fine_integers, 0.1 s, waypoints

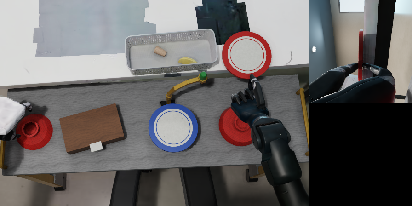R 535 -262 2, 99 0 12, 12 -1 -99, 7, tips -3 99 166, -3 134 175, -13 98 123, -34 102 116, -48 104 110. L 424 370 -7, -6 3 -100, 86 -50 -7, 66, tips 1 106 135, 1 197 134, 10 127 91, 27 127 89, 49 130 87. Camera 172 20 1004, 28 -1 -96, -4 -100 0
53464,-26234,246,-11310,11153,-12686,696,-298,9948,16589,-345,13434,17504,-1333,9792,12310,-3357,10152,11610,-4802,10364,10986,42410,36986,-665,-26738,-15428,587,6647,75,10632,13547,106,19716,13438,974,12698,9074,2728,12723,8926,4877,12996,8697

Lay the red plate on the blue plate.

52663,-26322,1478,-11309,11133,-12708,0,-298,9951,16587,-345,13427,17501,-1333,9792,12310,-3357,10153,11610,-4802,10364,10986,42332,36953,-775,-26698,-15453,427,6962,84,10702,13542,109,19586,13484,974,12698,9074,2728,12723,8921,4876,12996,8694
